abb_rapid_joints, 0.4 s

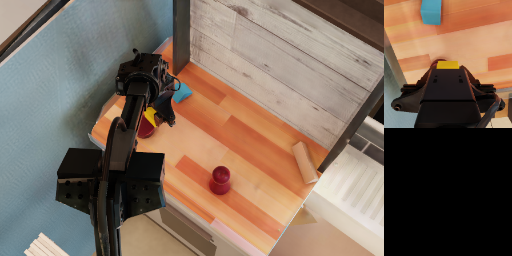R joints 34 34 -2 2 56 43, 321 223 65, 0 1 -100, -17 -98 -1, 29. Camera 68 -60 842, 32 25 -91, 62 -78 0
MoveAbsJ [34.5,34.1,-2.2,2.0,55.8,43.4], vmax, fine, tool0;
g_MoveTo 29.2;

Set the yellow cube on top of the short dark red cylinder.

MoveAbsJ [37.7,34.9,-1.2,1.3,54.2,46.0], vmax, fine, tool0;
g_MoveTo 0.0;
